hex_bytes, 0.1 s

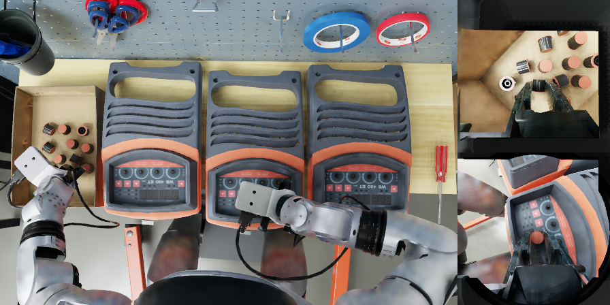R 31 768 -14, -55 82 14, 27 1 96, 21. L -377 836 41, -30 91 29, 71 1 71, 21. Camera 855, -2 99 10, 100 2 0

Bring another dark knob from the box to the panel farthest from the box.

8218027D2800800800CB781A8097D7800800800CD0
